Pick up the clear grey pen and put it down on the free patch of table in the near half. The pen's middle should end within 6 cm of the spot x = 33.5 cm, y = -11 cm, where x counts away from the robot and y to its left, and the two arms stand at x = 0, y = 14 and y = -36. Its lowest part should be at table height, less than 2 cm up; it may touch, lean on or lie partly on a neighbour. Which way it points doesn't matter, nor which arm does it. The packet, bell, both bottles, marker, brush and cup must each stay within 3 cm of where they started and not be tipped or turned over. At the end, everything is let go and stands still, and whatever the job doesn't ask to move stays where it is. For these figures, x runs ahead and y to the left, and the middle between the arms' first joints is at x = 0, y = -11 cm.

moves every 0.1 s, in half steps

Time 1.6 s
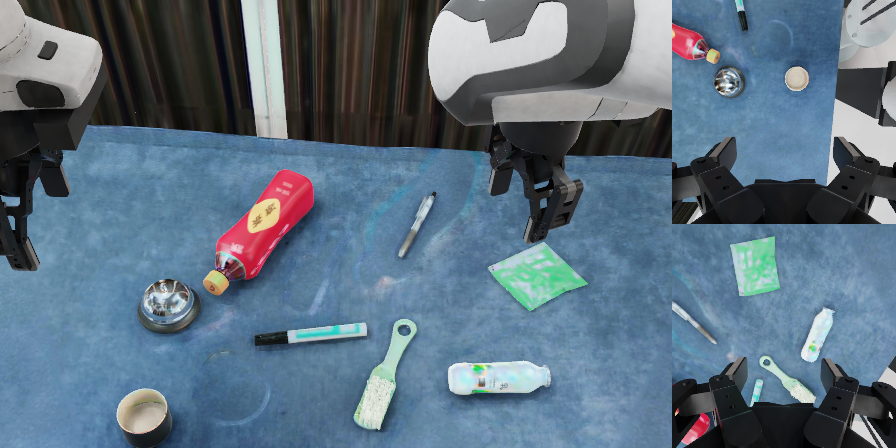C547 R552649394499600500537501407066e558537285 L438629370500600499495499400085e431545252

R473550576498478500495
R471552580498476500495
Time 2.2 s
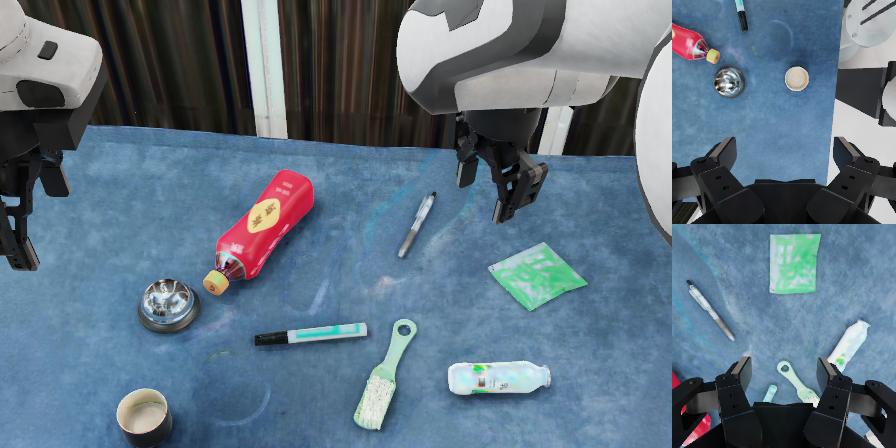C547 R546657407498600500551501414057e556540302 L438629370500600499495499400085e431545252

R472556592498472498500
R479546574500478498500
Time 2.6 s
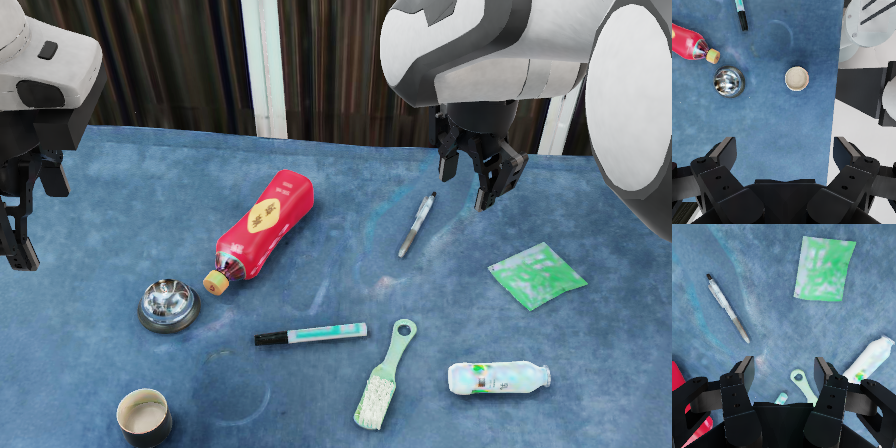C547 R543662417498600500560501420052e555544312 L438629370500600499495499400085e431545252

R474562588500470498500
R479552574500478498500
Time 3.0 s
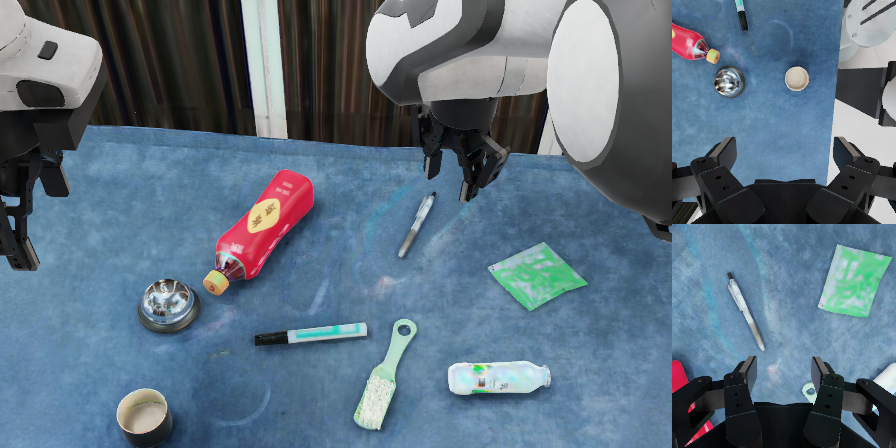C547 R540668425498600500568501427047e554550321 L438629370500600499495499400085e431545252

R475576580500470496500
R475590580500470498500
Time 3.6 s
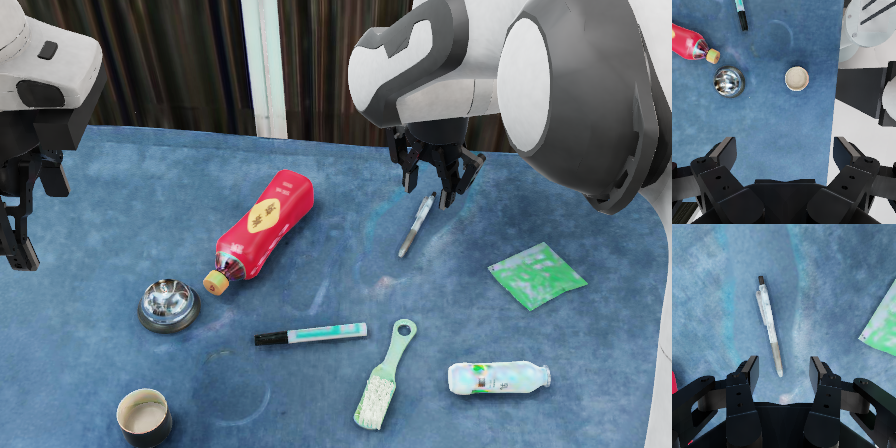C547 R535684436499600499581500441046e553562336 L438629370500600499495499400085e431545252

R492566537502478498500
R494560530502478498500
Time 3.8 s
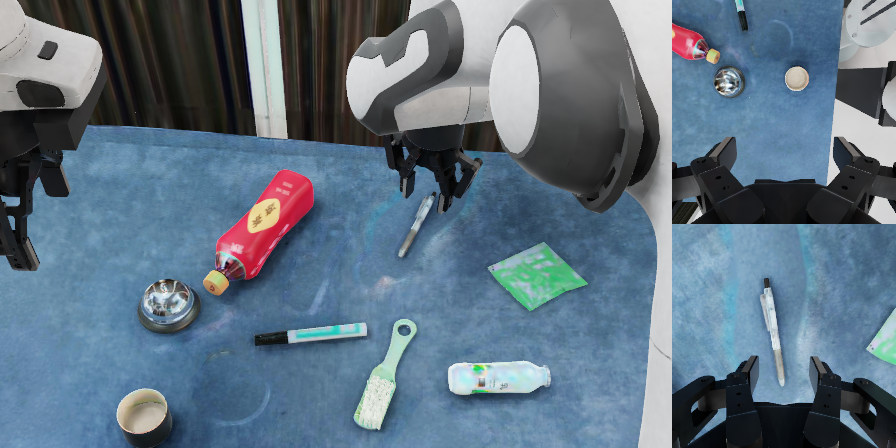C547 R535688438500600499584500445046e553564338 L438629370500600499495499400085e431545252

R494556526502480500500
R496550524502482500500
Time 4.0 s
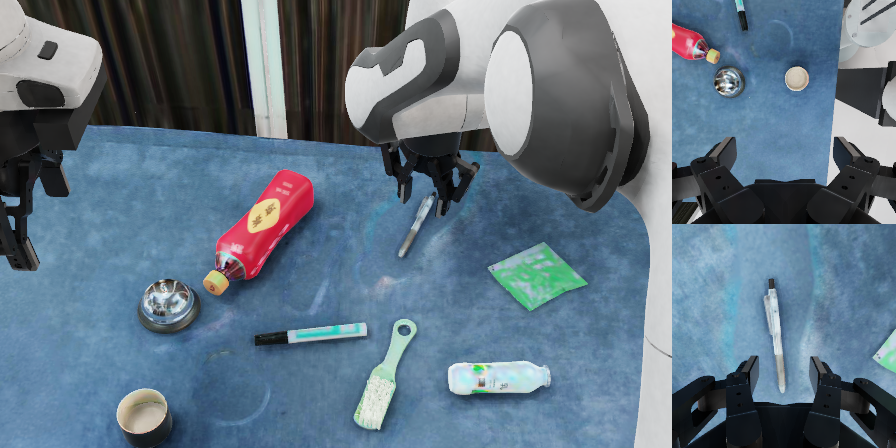C547 R535691439500600499586500449046e552566340 L438629370500600499495499400085e431545252

R498542522502486500500
R499536520502488500500
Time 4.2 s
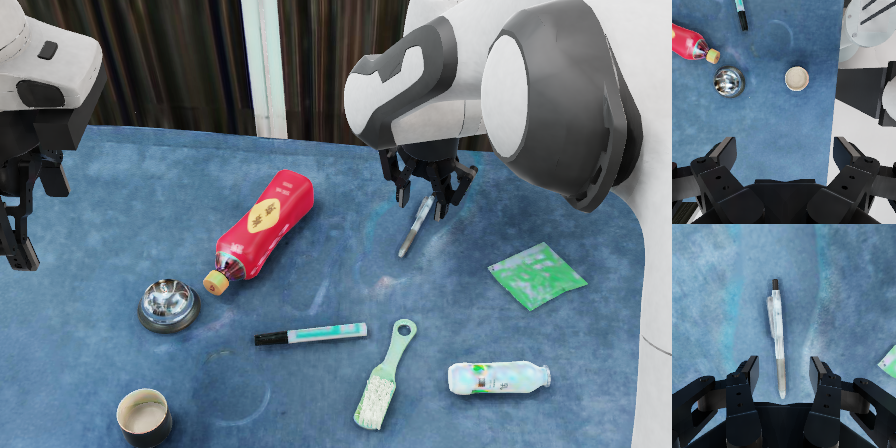C547 R535693439500600499587500451046e552567341 L438629370500600499495499400085e431545252

R499534518502488500500
R499534516502488500500
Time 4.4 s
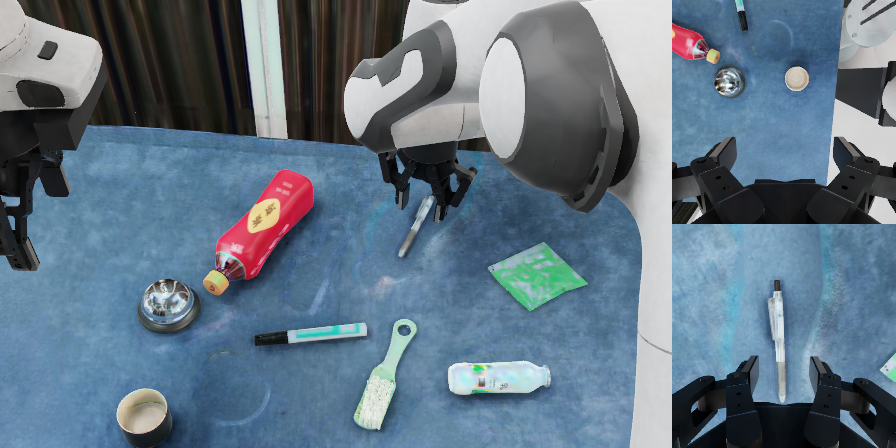C547 R535695439500600499588500453046e552568342 L438629370500600499495499400085e431545252

R499534514502486500500
R499536514500488500500
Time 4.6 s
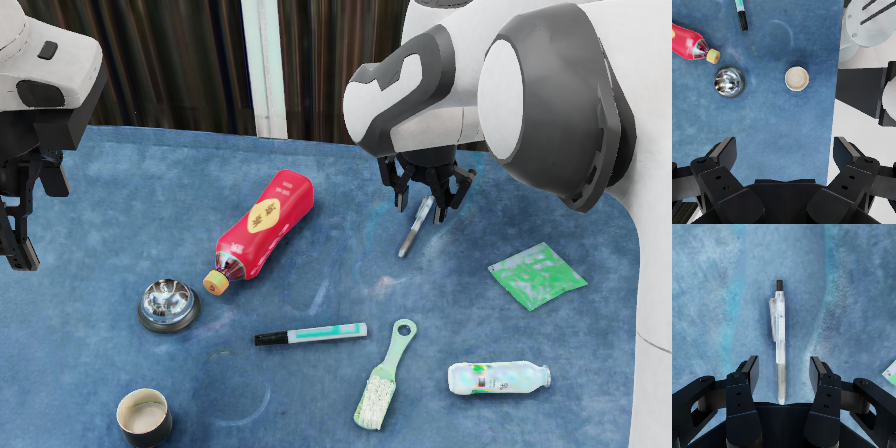C547 R534696439500600499589499455046e552569342 L438629370500600499495499400085e431545252

R501530514500490500500
R501524514500492500500
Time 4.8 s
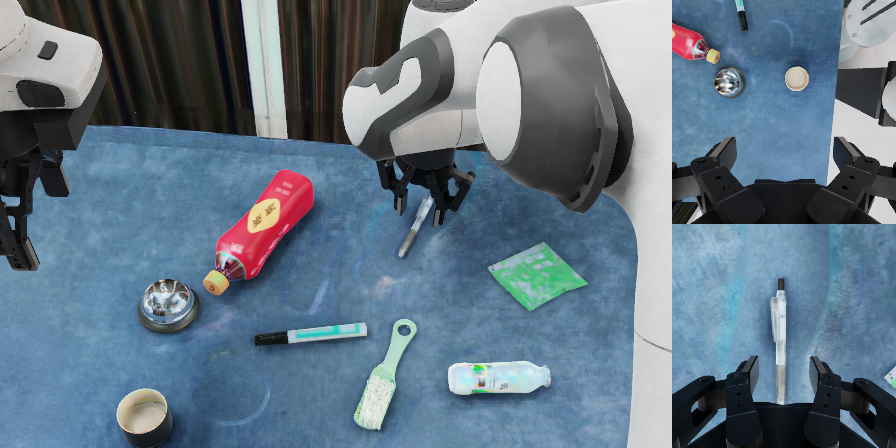C547 R534697439500600499590499457046e552570343 L438629370500600499495499400085e431545252

R501520514
R501516514
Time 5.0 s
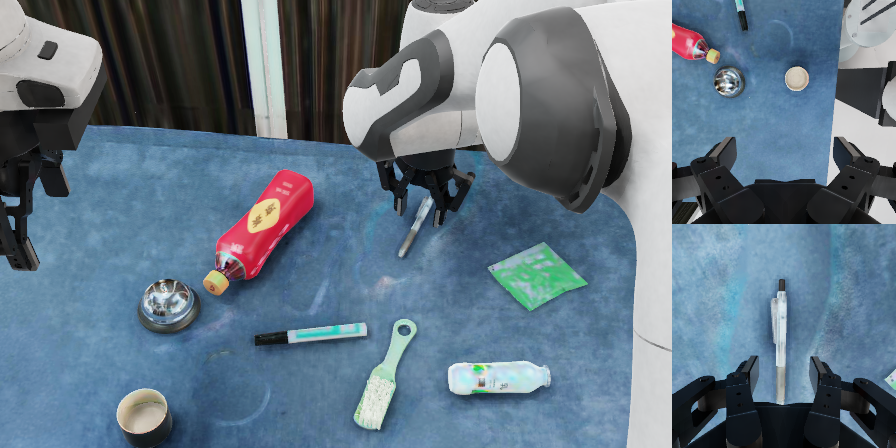C547 R534697440500600499590499457046e552570343 L438629370500600499495499400085e431545252

R501516512
R501516512
R501516512
R501516512
R501516512
R501516510
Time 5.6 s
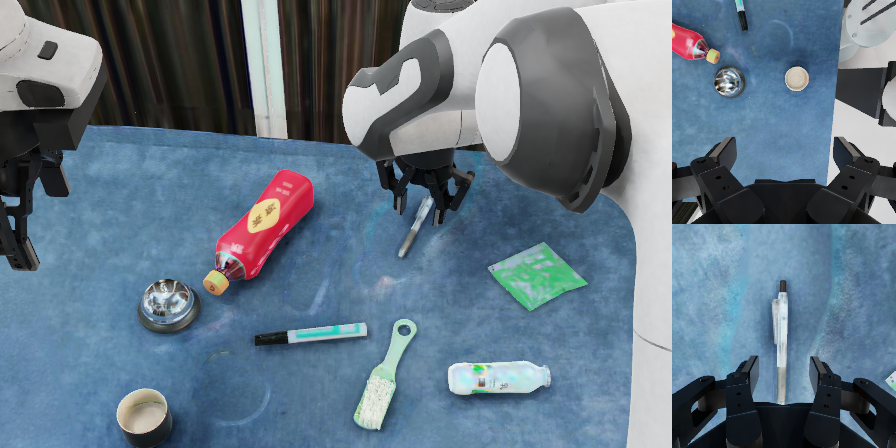C547 R534697440500600499591499458046e552570343 L438629370500600499495499400085e431545252

R501516510
R503516510
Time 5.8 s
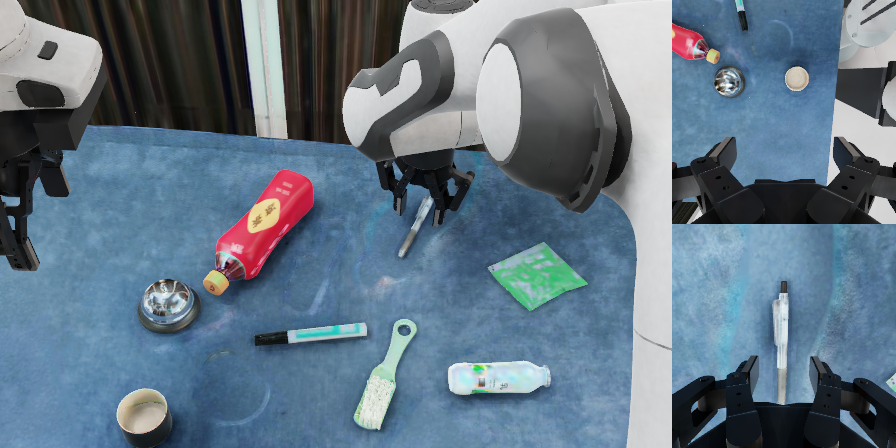C547 R534698440500600499591499458046e552570343 L438629370500600499495499400085e431545252

R503514508
R501512508
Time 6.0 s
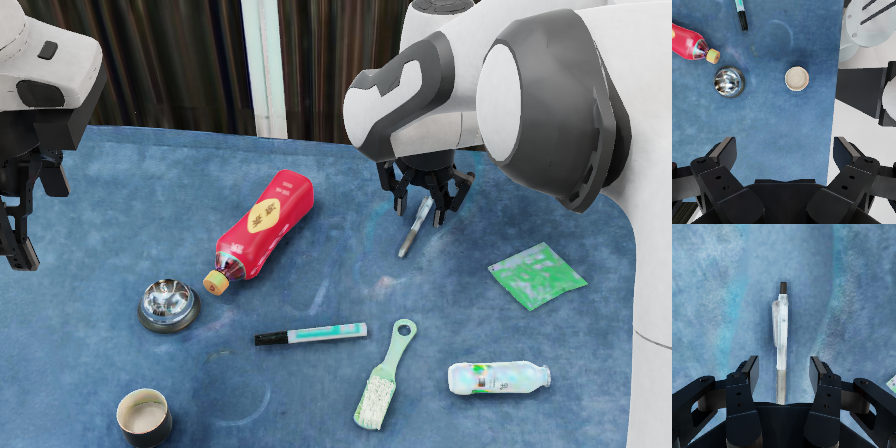C547 R534698440500600499591499458046e552571344 L438629370500600499495499400085e431545252

R501510508
R501510508
R501508508
R501510508
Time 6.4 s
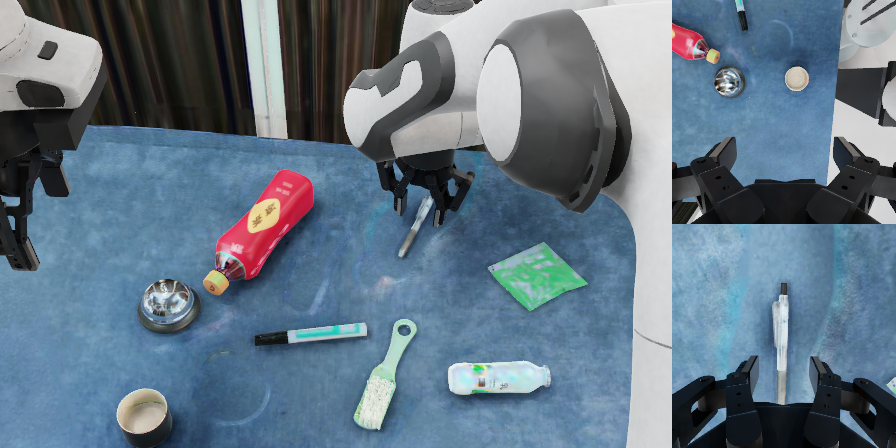C547 R534698441500600499591499458046e553571344 L438629370500600499495499400085e431545252

R500510506
R500508504
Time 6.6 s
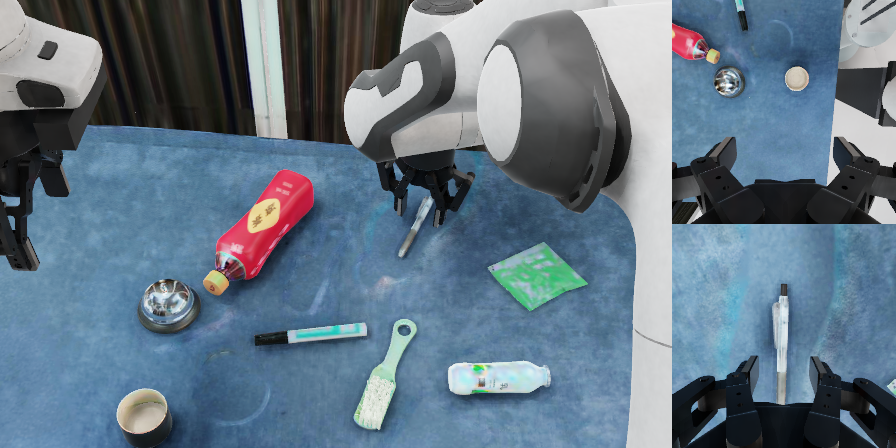C547 R535699441500600499591499458046e553571344 L438629370500600499495499400085e431545252

R498506504
R498506504
R500506504
R500506504
R500506504
R498510500502500502500
R496514496
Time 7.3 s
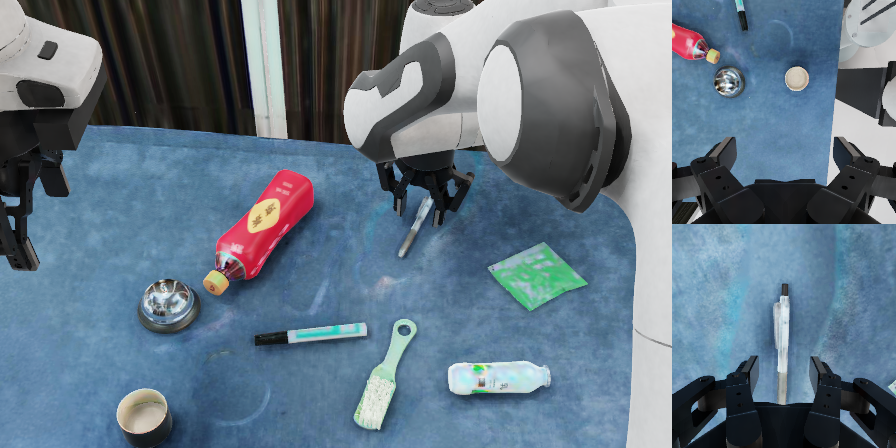C547 R534699441500600499591500458046e553571344 L438629370500600499495499400085e431545252

R493518492
R493520486500502500500
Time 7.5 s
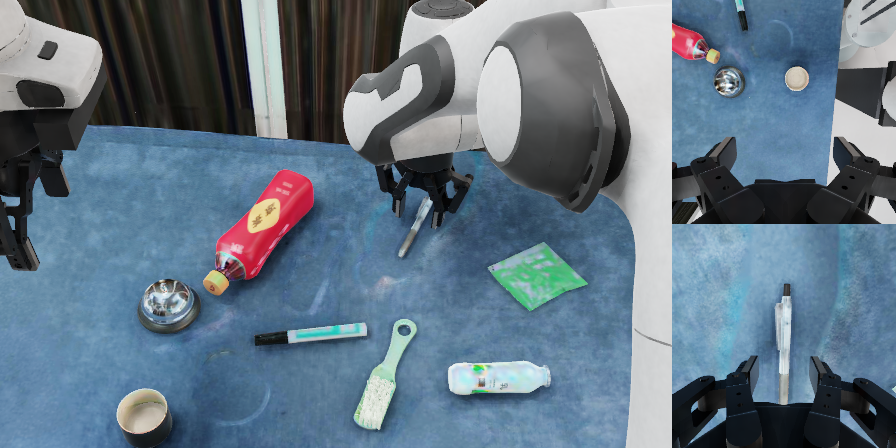C547 R534700441500600500591500458046e553572344 L438629370500600499495499400085e431545252

R495520486500502500487
R497518490500502500487
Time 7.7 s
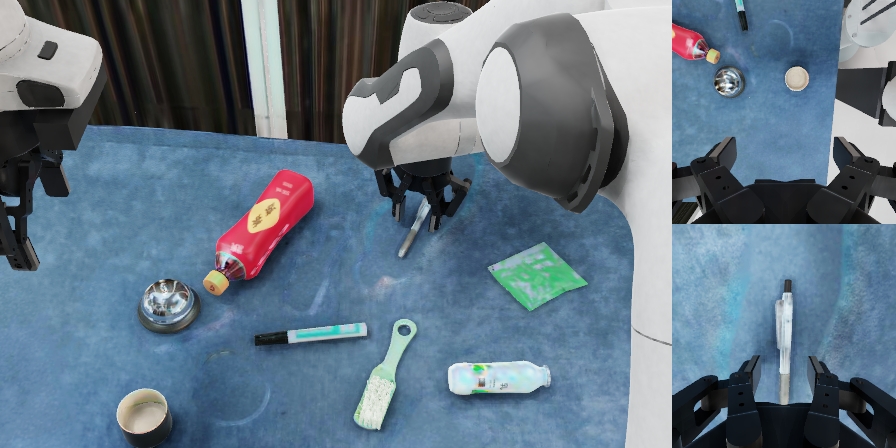C547 R533701440500600499591500459038e553572345 L438629370500600499495499400085e431545252

R497514492500502500480
R500512494502502500488
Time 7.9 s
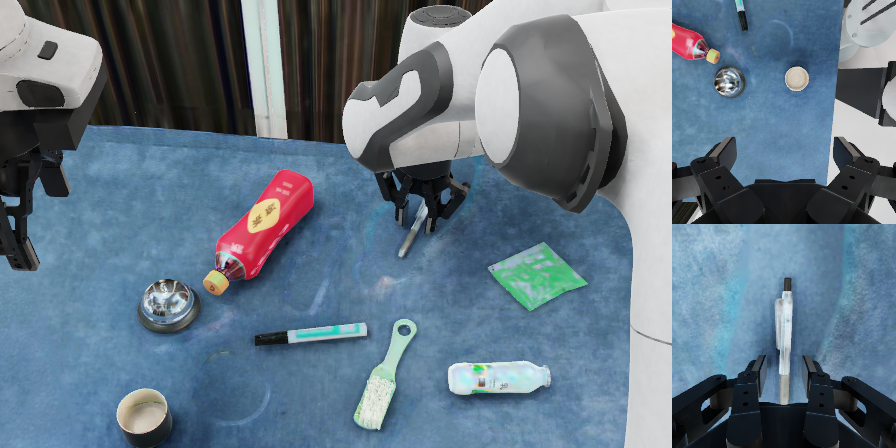C547 R533702440499600499591500459028e553573345 L438629370500600499495499400085e431545252

R500510494502502500484
R500510494502502500493
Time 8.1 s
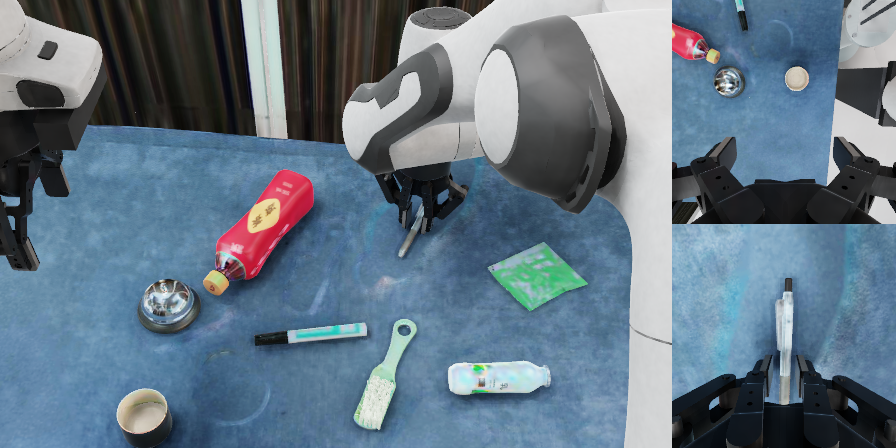C547 R533702440499600499591500459019e553573345 L438629370500600499495499400085e431545252

R500508494500502498478
R500506494500502498483
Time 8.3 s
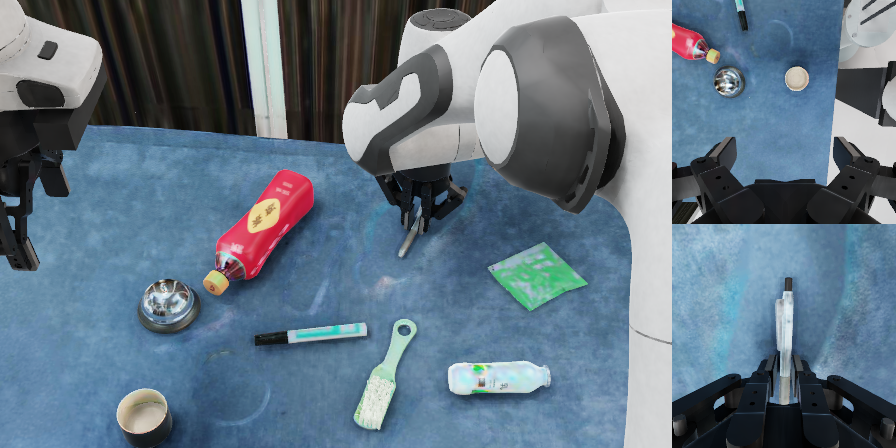C547 R533703440499600499591500459012e553573345 L438629370500600499495499400085e431545252

R500504494500502498485
R500504494500502498490
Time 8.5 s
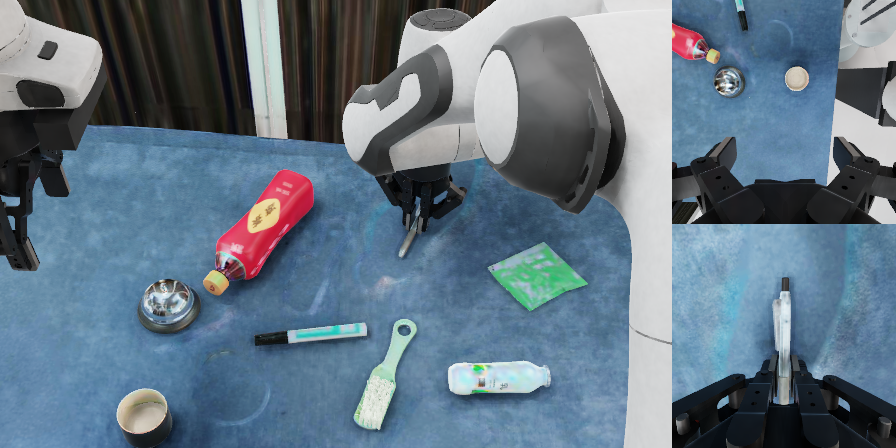C547 R533703440499600499591500459010e553573345 L438629370500600499495499400085e431545252

R500504494500502498490
R500504494500504498490
R500504494
R500504494
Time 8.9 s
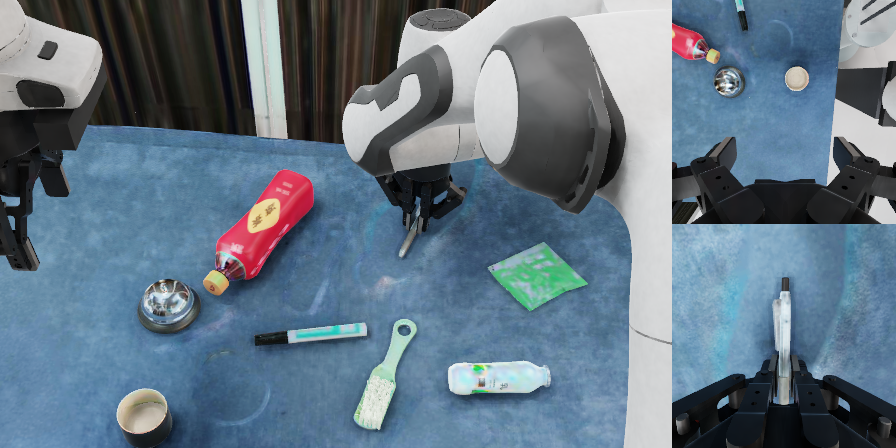C547 R533703440500600499591500459010e553573345 L438629370500600499495499400085e431545252

R500504494
R500504494
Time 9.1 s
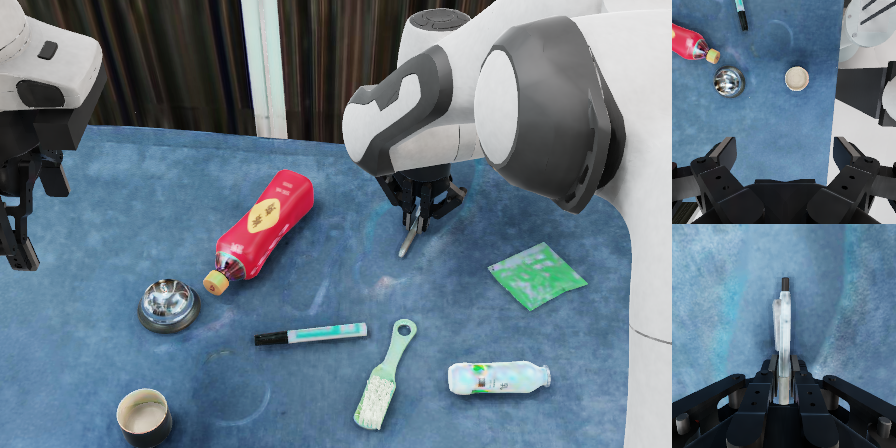C547 R533703440500600500591500458010e553573345 L438629370500600499495499400085e431545252

R500490494
R500478494
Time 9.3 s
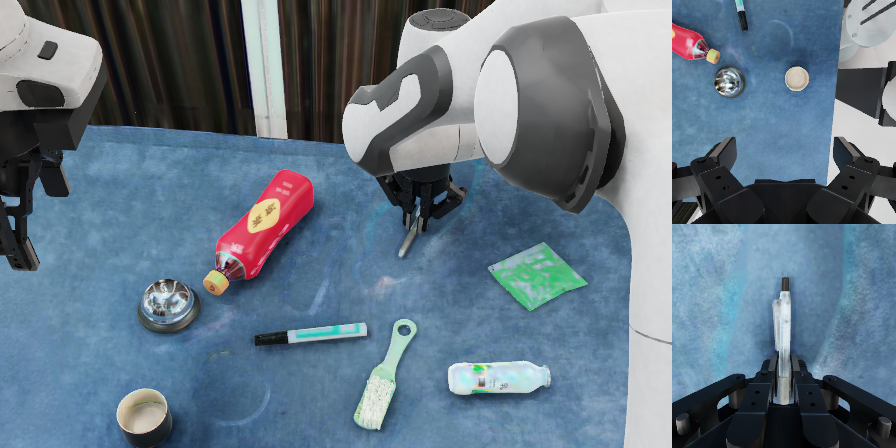C547 R533703440500600500591500458010e553573345 L438629370500600499495499400085e431545252

R500446494
R500414494
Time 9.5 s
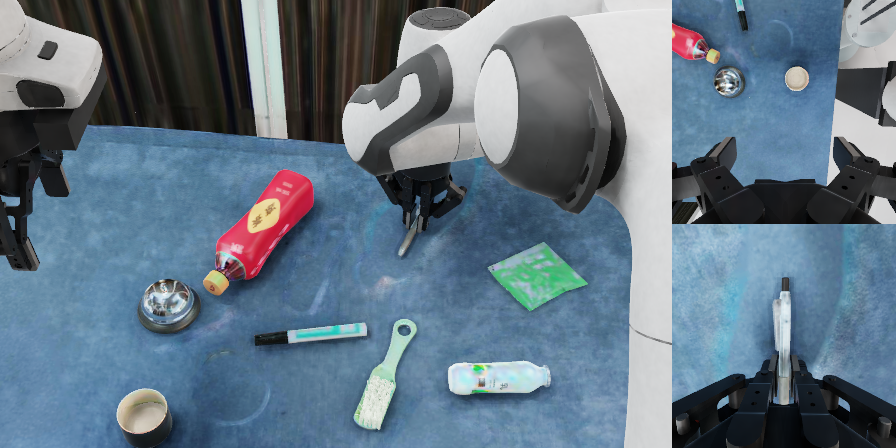C547 R533701441500600500590500457010e553572345 L438629370500600499495499400085e431545252

R499390492
R501378486
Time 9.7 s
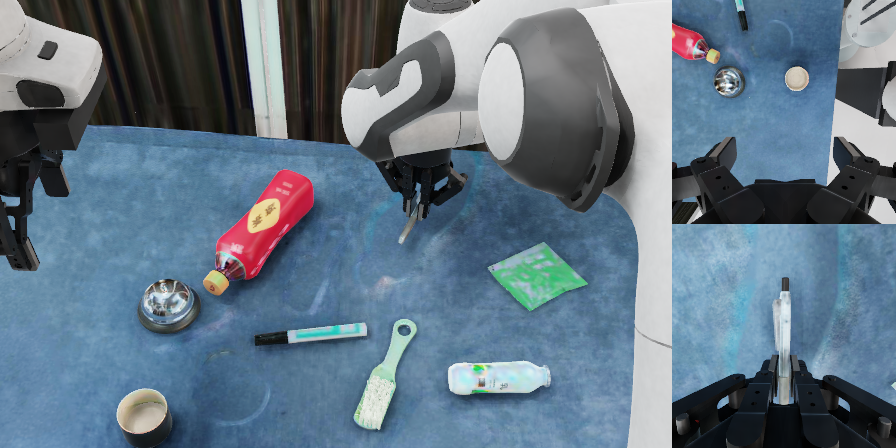C547 R533695442500600501591500457010e553570343 L438629370500600499495499400085e431545252

R501404482
R501438478
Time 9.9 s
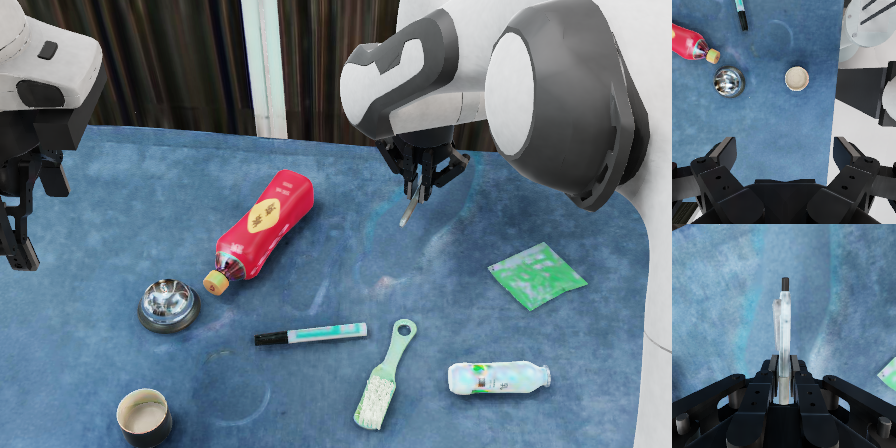C547 R533688442501600502591500458007e553567340 L438629370500600499495499400085e431545252

R500468476
R502488476494500502495
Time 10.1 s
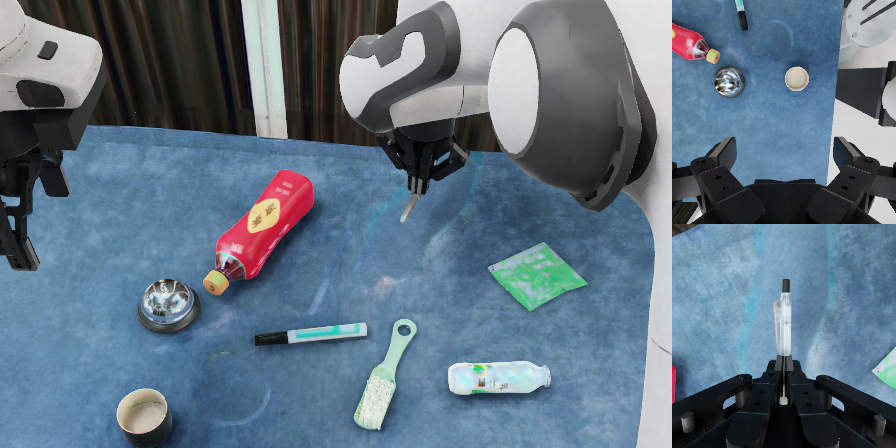C547 R533686442501600502591500458001e553565339 L438629370500600499495499400085e431545252

R501492478
R501490482
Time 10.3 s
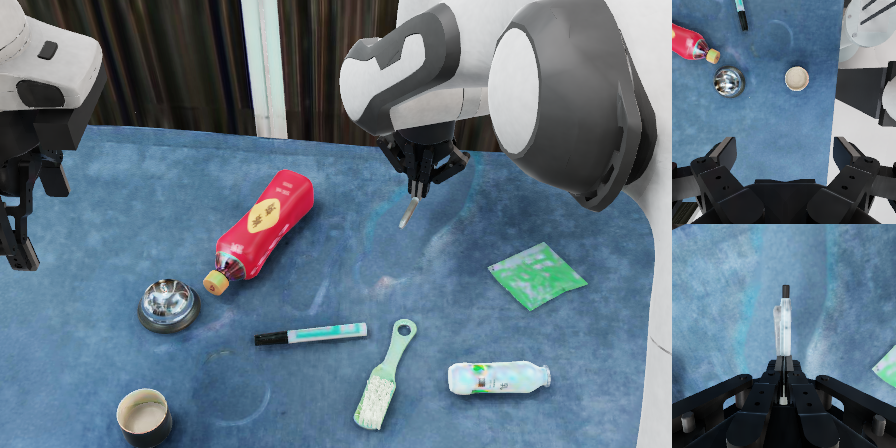C547 R533687441501600501591500458001e553565339 L438629370500600499495499400085e431545252

R501486486
R501484486
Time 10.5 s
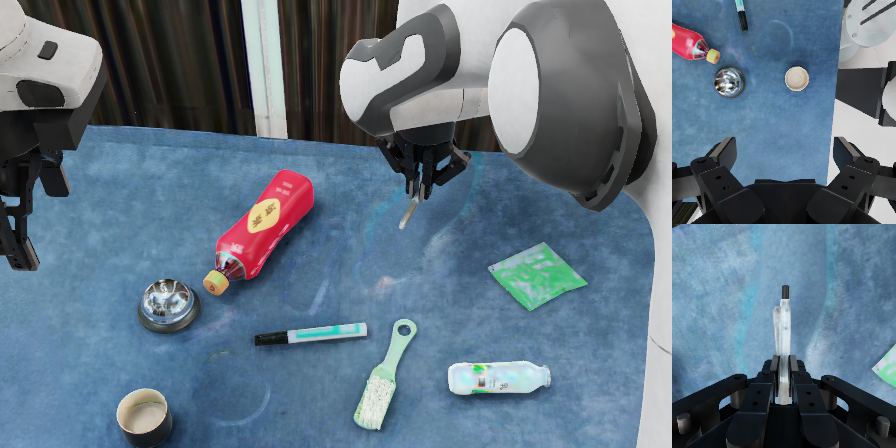C547 R533687441501600501591500458009e553565339 L438629370500600499495499400085e431545252

R501484488496500502493
R501484488496500502490
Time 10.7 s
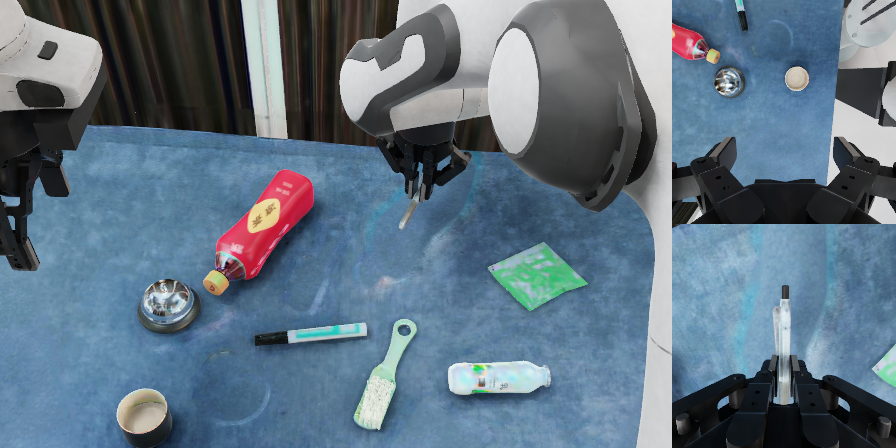C547 R533687441501600501591500458010e553565339 L438629370500600499495499400085e431545252

R501484488496500502490
R501484488496500502490
R501484488
R501484488
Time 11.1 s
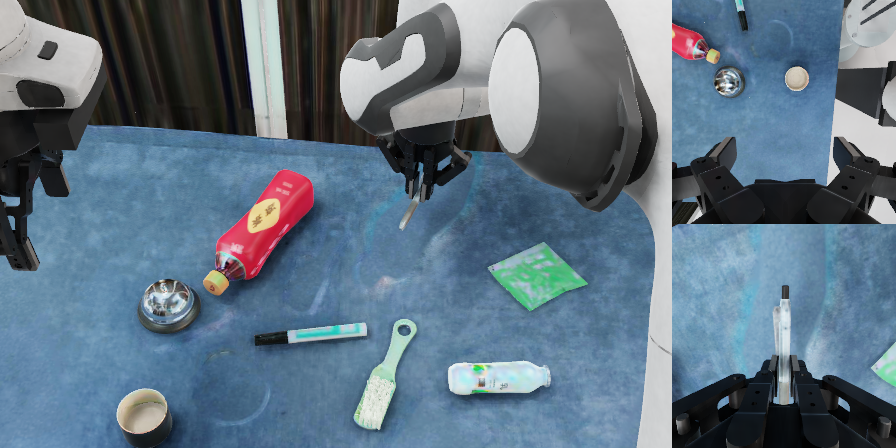C547 R533687441501600501591499458010e553565339 L438629370500600499495499400085e431545252

R499486488
R497490490
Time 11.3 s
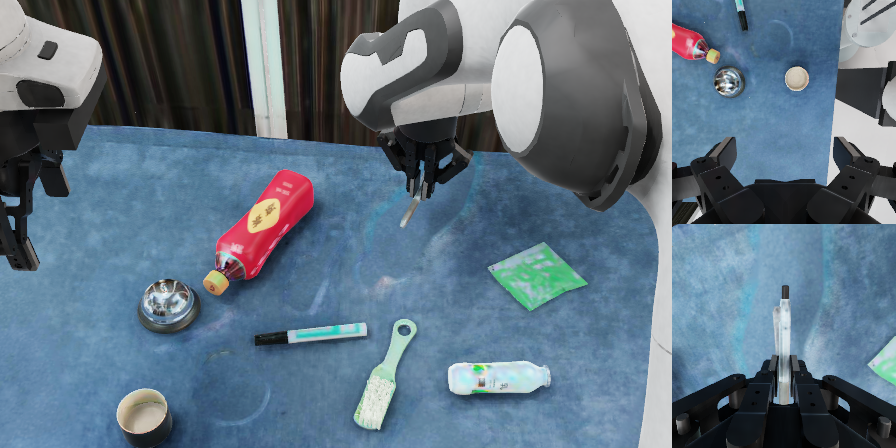C547 R534686440501600500590499457010e553565339 L438629370500600499495499400085e431545252

R497496492
R498500494
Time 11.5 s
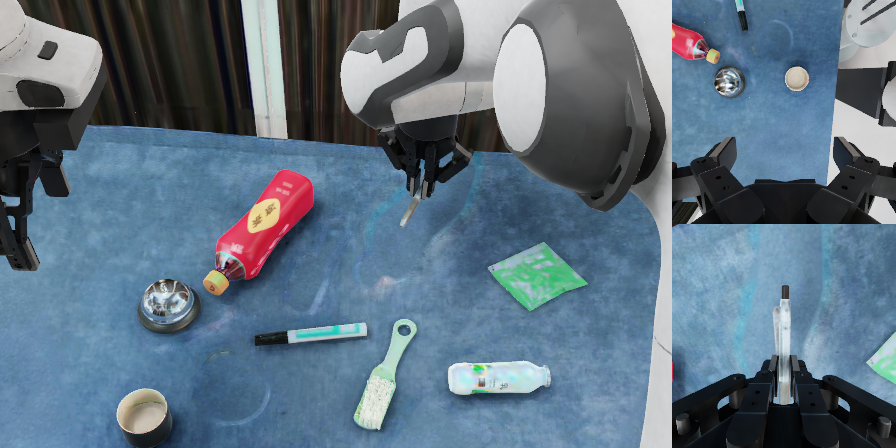C547 R534685440501600500590499457010e553564338 L438629370500600499495499400085e431545252

R498502496
hold
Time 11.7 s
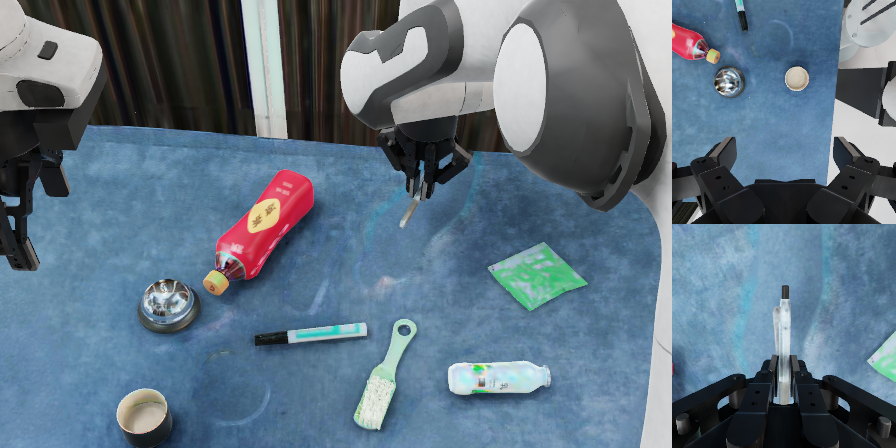C547 R533685439500600499590499457010e553564338 L438629370500600499495499400085e431545252

hold
hold
hold
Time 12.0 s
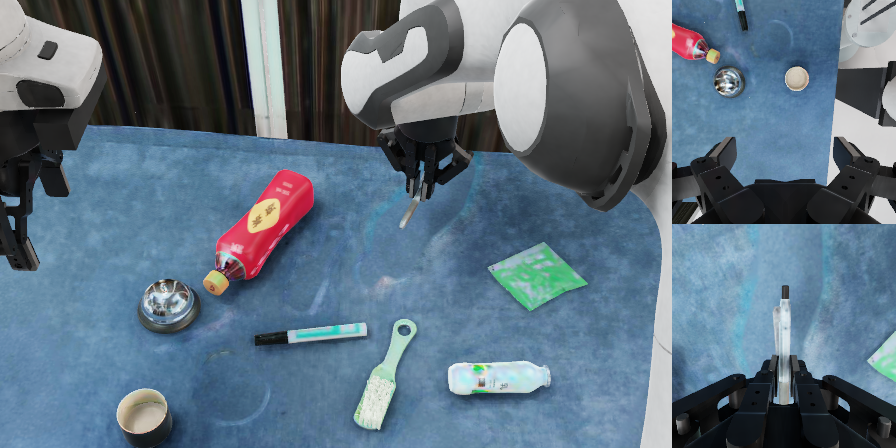C547 R533685439500600499590500457010e553564338 L438629370500600499495499400085e431545252

R491500481
R479498461
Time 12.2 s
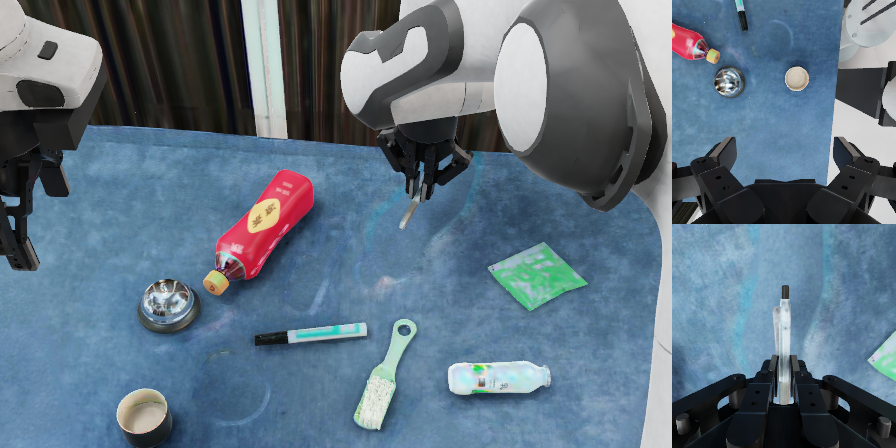C547 R533685438500600499591500458010e553564338 L438629370500600499495499400085e431545252

R468496436
R459494423
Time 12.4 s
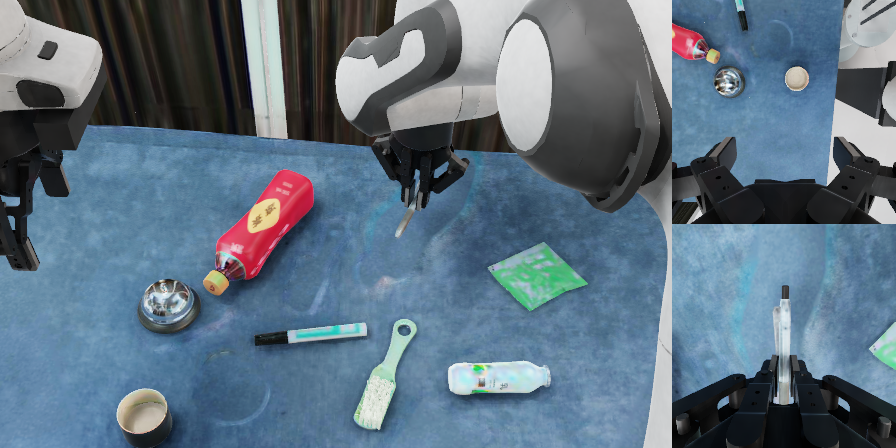C547 R531685434500600497591499459010e553562336 L438629370500600499495499400085e431545252

R456492415
R465494434506504500490
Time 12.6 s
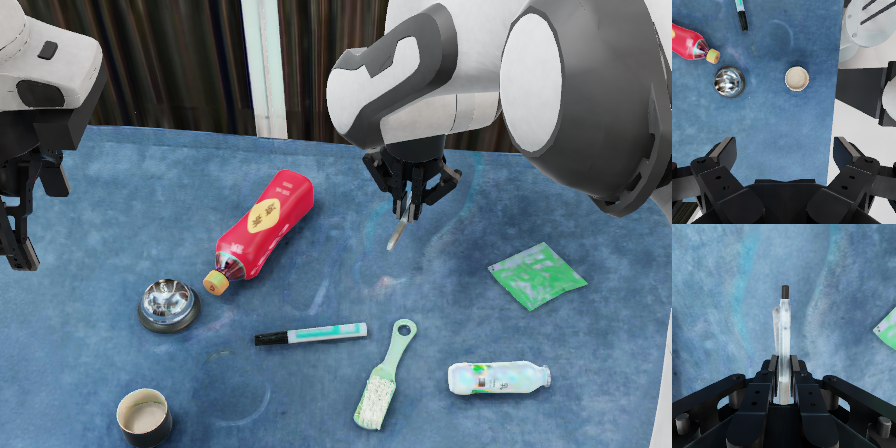C547 R527685428499600497592499460010e552559333 L438629370500600499495499400085e431545252

R465492432506504500490
R465494430506504500490
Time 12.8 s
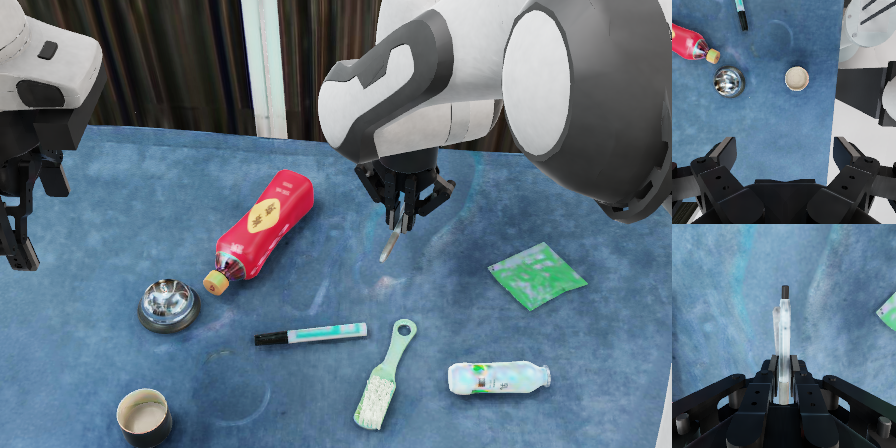C547 R525685423499600497592499460010e552556330 L438629370500600499495499400085e431545252

R461494420506504500490
R466494436508504499490
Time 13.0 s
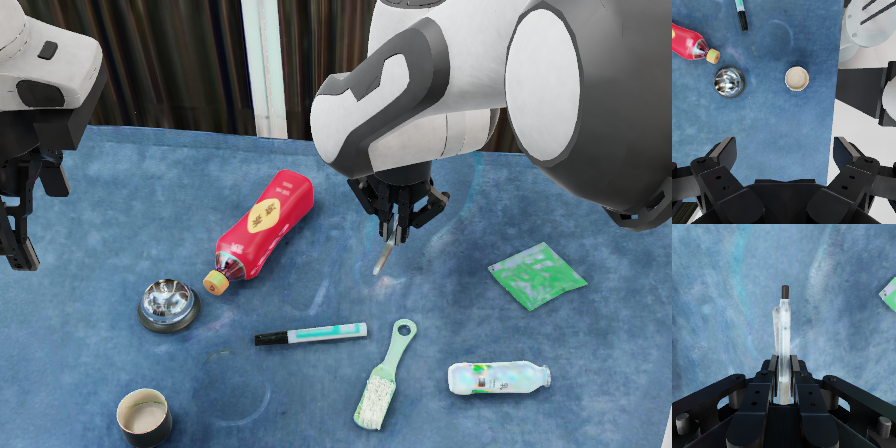C547 R522685417499600496592499460010e551554327 L438629370500600499495499400085e431545252

R463494432508506499490
R461492430508506499490
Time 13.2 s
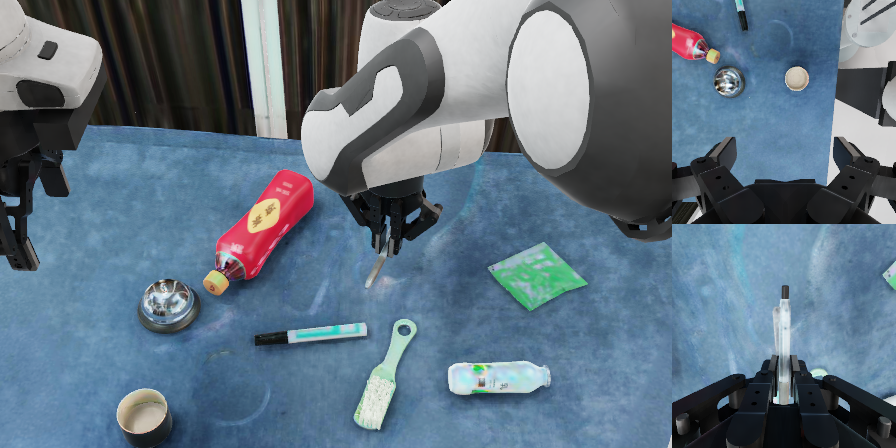C547 R520684412500600497592499460010e550552324 L438629370500600499495499400085e431545252

R457492421506506500490
R464494436506504500490
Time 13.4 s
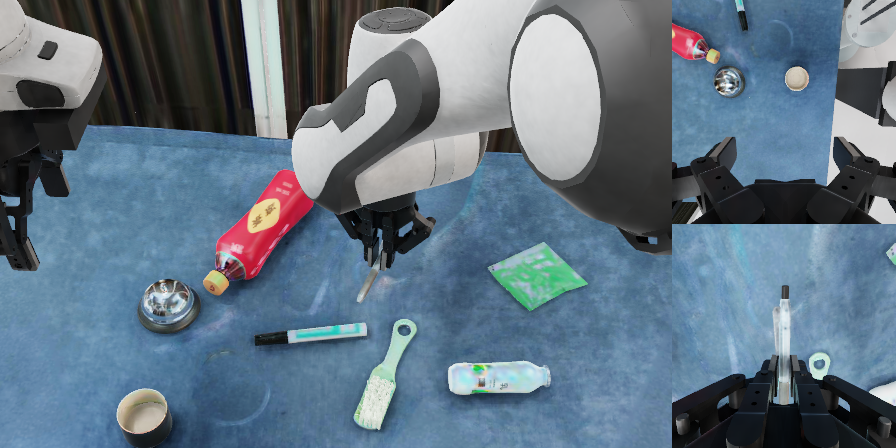C547 R517684406500600497592499460010e550550321 L438629370500600499495499400085e431545252

R463492434506504500490
R461492432508504501490
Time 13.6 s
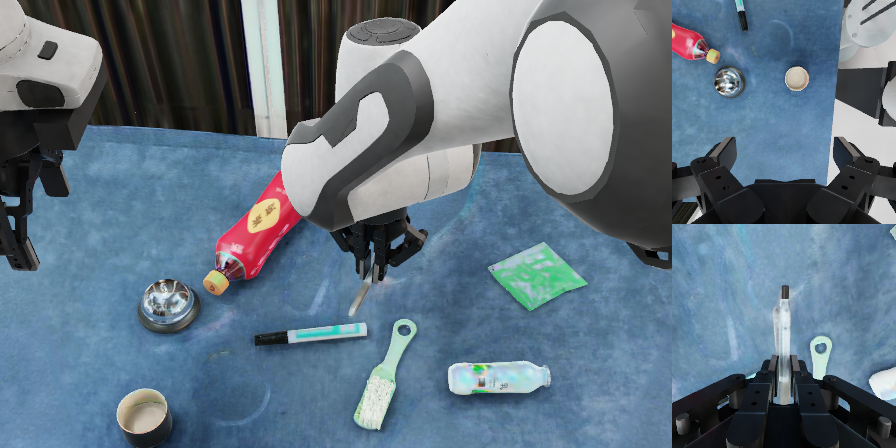C547 R515684401500600497592499461010e549548318 L438629370500600499495499400085e431545252

R457492425508506501490
R464494438508506501490
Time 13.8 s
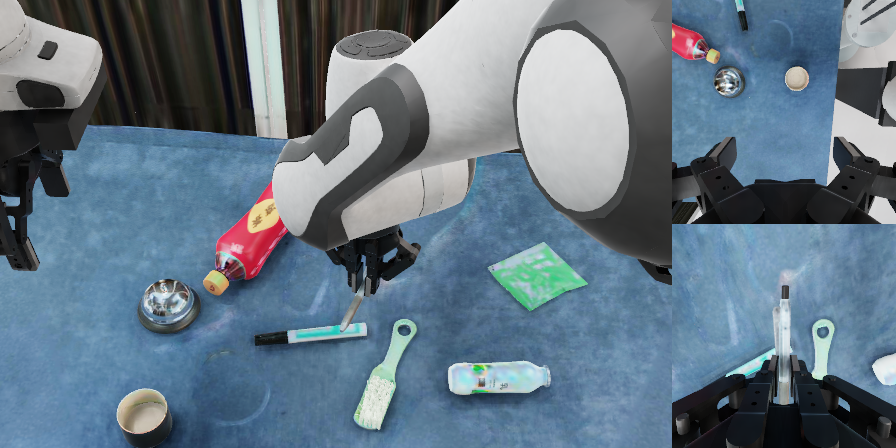C547 R512684395500600497592499461010e548546315 L438629370500600499495499400085e431545252

R461492434506504500490
R459492433506504502490
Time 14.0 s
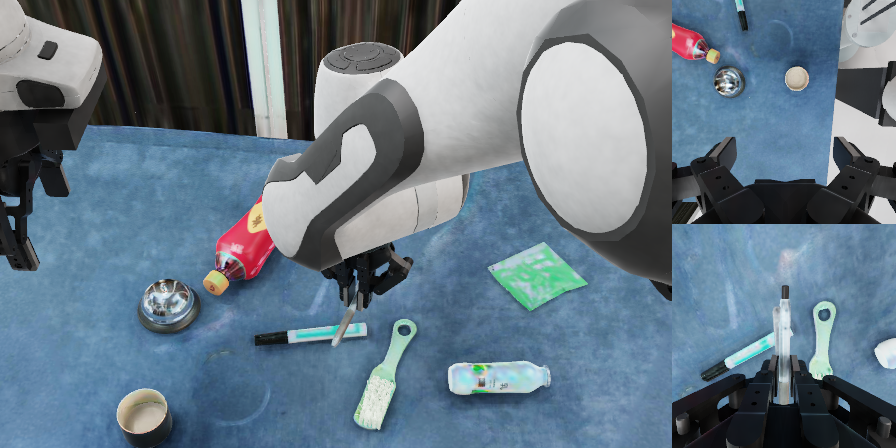C547 R510683390500600497592498461010e548545312 L438629370500600499495499400085e431545252

R455492425506504502490
R462492440506506502490
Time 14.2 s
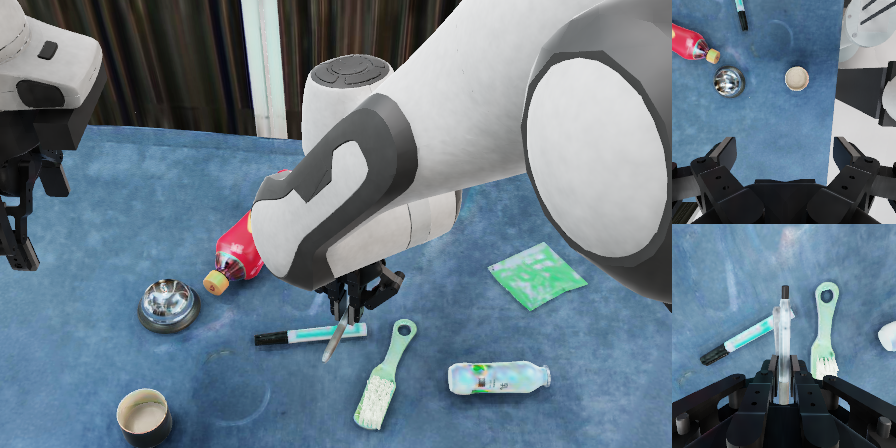C547 R507683385500600496592498461010e547544309 L438629370500600499495499400085e431545252

R460492437508506501490
R459492435508506501490
